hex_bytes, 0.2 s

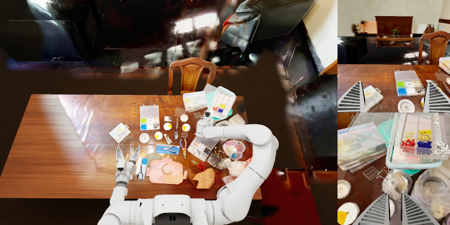R 289 1251 502, 27 85 45, 94 -12 -33, 23. L -237 1137 294, 1 35 94, 100 -1 -1, 119. Camera 1415, 1 91 42, 100 -1 0

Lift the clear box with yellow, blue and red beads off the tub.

9549B17B176486C86FD0980080080080080080002C
